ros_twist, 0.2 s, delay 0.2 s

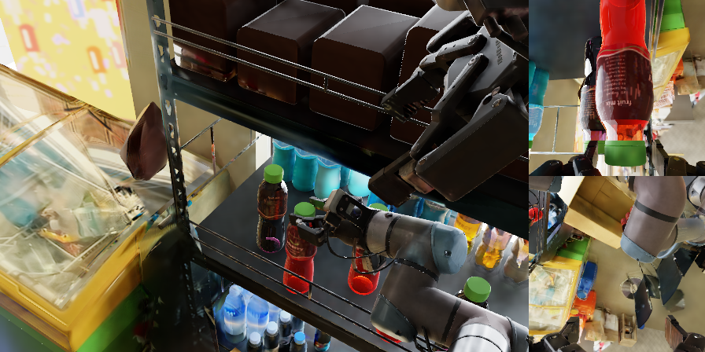R 255 -17 739, 49 34 -80, -61 79 -4, 88. L 644 -309 230, 93 16 -32, -16 99 1, 59. Camera 65 233 965, 61 -47 -63, -61 -79 0

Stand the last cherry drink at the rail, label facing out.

right_twist: {linear: {x: 0.000, y: 0.000, z: 0.000}, angular: {x: 0.00, y: 0.00, z: 0.00}}
right_gripper: {position: 0.088}
left_twist: {linear: {x: -0.047, y: -0.011, z: 0.043}, angular: {x: 0.00, y: 0.01, z: -0.56}}
left_gripper: {position: 0.059}
